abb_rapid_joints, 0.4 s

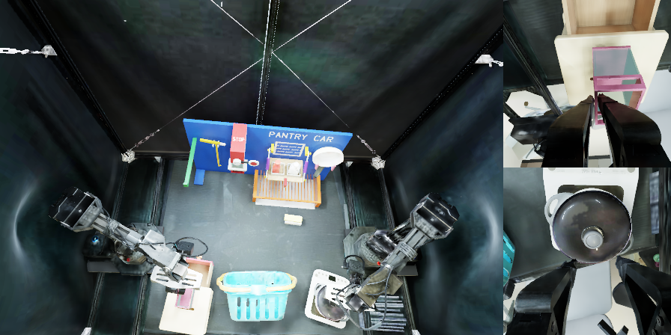R joints 44 -16 29 0 77 150, -193 -279 176, 0 -1 -100, -25 -97 1, 40. L joints -26 -19 30 -15 76 -105, -170 258 193, -25 5 -97, -14 -99 -1, 3. Camera -231 66 1244, 45 -4 -89, 1 -100 5
T_ROB_R: MoveAbsJ [44.2,-16.5,28.9,0.5,77.1,149.7], vmax, fine, tool0;
T_ROB_R: g_MoveTo 39.7;
T_ROB_L: MoveAbsJ [-25.6,-18.8,29.5,-14.6,75.8,-105.4], vmax, fine, tool0;
T_ROB_L: g_MoveTo 2.8;

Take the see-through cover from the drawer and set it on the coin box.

T_ROB_R: g_MoveTo 40.2;
T_ROB_L: MoveAbsJ [-24.0,-19.0,32.7,-16.3,72.6,-102.9], vmax, fine, tool0;
T_ROB_L: g_MoveTo 0.0;
